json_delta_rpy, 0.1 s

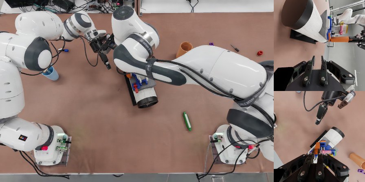R 331 59 290, 0 0 -100, 87 -49 -1, 13. L 403 187 158, -79 -47 -39, -34 -20 92, 25. Camera -87 14 1038, 35 0 -94, -1 -100 0

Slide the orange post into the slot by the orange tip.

{"right": {"grip": 0.00}}
